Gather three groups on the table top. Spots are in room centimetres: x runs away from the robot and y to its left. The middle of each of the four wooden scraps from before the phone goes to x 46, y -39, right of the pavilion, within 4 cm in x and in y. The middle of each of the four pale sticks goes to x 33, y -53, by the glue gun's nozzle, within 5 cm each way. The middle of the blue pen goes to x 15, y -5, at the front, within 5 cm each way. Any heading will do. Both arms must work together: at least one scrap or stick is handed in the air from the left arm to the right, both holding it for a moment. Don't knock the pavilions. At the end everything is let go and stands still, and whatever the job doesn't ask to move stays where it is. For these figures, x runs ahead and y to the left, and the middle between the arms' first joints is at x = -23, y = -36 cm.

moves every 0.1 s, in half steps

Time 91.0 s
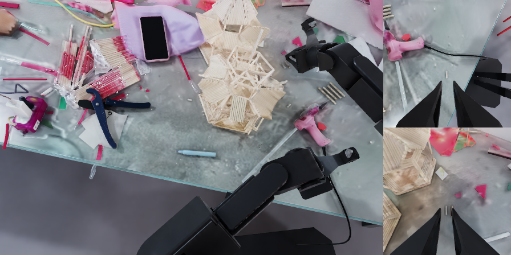C564 R588658393467572561588499548027e650621300 L582656295553583515529499404022e490629248

R521442436503484503514 L366456539517498500500
R523448416503470503500 L367470544516498498500
R532462405504462501500 L366482542513496498500
R532476396503458500500 L358488551511494500500
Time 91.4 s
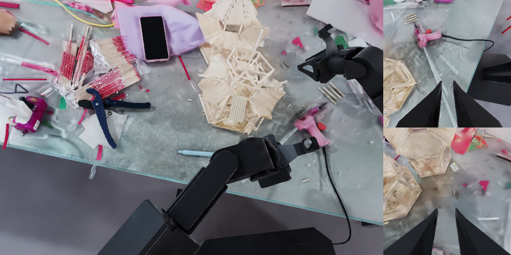C564 R592650375454572551575501567034e665627292 L559649301558578522526508404022e473614241

R532484394501456499500 L353490552510494501500
R527488392500456497500 L355486554510492501500
R526490394501456496500 L356486555511492500500
R519494390501454496500 L355488557511494500500
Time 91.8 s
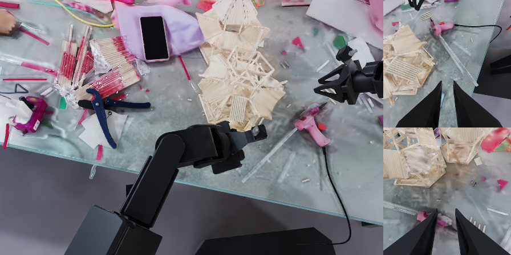C564 R597648354441574533549501587034e680627285 L535646309562574527524515404022e465603235

R514504385501456496500 L361492571510494498500
R510508384501456496500e546502464 L368496583511494497500
R505512381500454494500 L386504601511496494500
R499512384499454496500 L409510613510498490500
